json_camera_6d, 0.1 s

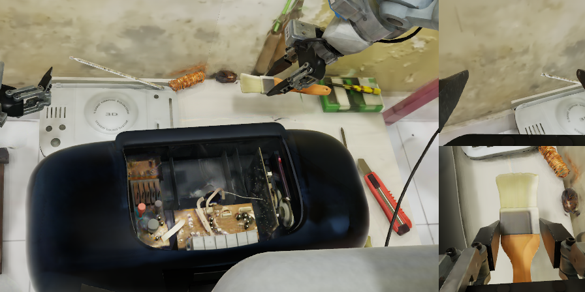R 97 -118 979, -65 39 65, -4 -87 49, 40. L -311 -135 808, 11 -67 73, 97 25 8, 101. Camera 893, 18 -49 -85
{"right": {"position": [0.097, -0.118, 0.979], "rotation": [-0.757, -0.290, -0.586, -0.043, -0.872, 0.487], "gripper": 0.040}, "left": {"position": [-0.311, -0.135, 0.808], "rotation": [0.234, -0.700, -0.674, 0.966, 0.248, 0.077], "gripper": 0.101}}

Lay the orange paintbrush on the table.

{"right": {"position": [0.088, -0.093, 1.033], "rotation": [-0.759, -0.294, -0.581, -0.036, -0.872, 0.488], "gripper": 0.000}, "left": {"position": [-0.311, -0.135, 0.808], "rotation": [0.234, -0.700, -0.675, 0.966, 0.248, 0.077], "gripper": 0.101}}
